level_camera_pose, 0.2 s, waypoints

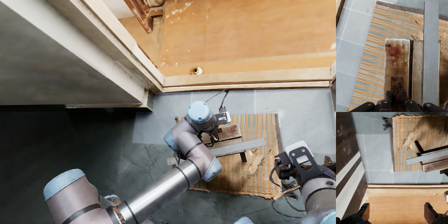R 134 693 65, 5 87 49, -99 -1 11, 88. L -146 1023 229, 0 100 -1, 17 -1 -99, 19. Camera 1380, -32 90 30, 94 34 0
R533673266505587549401499511088 L464756307500600499517499401019

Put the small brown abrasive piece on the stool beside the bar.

L470767306500600499515499401000
